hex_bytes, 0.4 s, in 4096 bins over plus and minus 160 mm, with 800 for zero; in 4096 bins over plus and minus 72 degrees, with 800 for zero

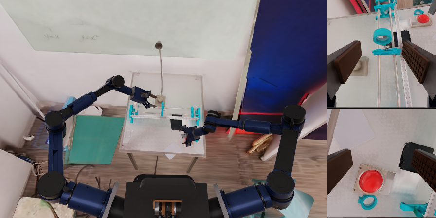R 137 1245 498, -35 91 23, -23 -32 92, 74. L -43 1122 696, 73 68 7, -5 16 -99, 56. Camera 1334, 1 87 50, 100 -1 0

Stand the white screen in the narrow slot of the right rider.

9C1659A269A579B66B0008008008008008008003BD
